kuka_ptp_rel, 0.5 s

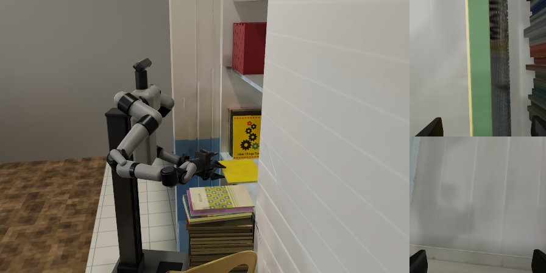R joints 27 58 45 -103 -21 -73 -14, 392 -333 254, 63 77 -12, 5 12 99, 65. L joints 40 13 -15 -114 -97 5 12, 404 85 3, 99 -12 -8, -9 -2 -100, 55. Camera 523 -1743 883, -12 93 -34, 99 12 0

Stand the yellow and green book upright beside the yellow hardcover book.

R: GRIP(67.1)
L: PTP_REL {A1 -1.51, A2 -1.61, A3 0.09, A4 1.95, A5 -0.01, A6 0.62, A7 0.32}
L: GRIP(0.0)
